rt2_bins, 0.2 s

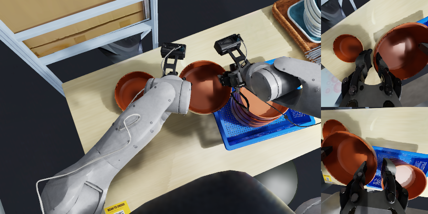R 428 -311 220, 47 12 -88, 7 -99 -10, 42. L 464 -164 214, 36 -31 -88, -50 -86 10, 10. Camera 202 1 1062, 24 -10 -97, -37 -93 0

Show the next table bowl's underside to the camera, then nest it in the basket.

0 128 128 125 128 129 128 176 128 128 128 128 128 128 255
